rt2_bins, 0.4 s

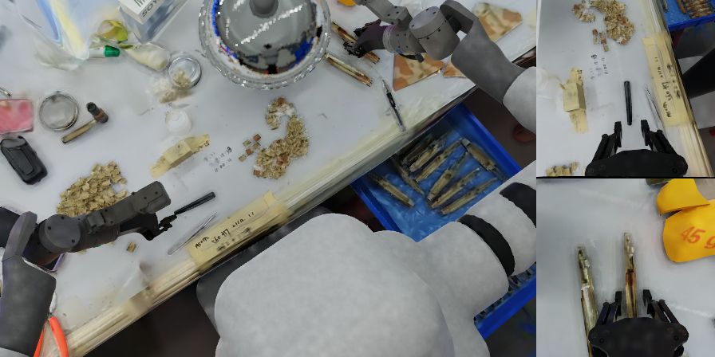R 429 -405 15, 52 15 -84, 29 -96 1, 32. L 322 121 75, -7 -62 -78, -99 12 0, 29. Camera 107 29 1121, 15 -10 -98, -55 -83 0

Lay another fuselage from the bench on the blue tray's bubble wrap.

0 129 128 126 129 129 128 255 128 128 128 128 128 128 151
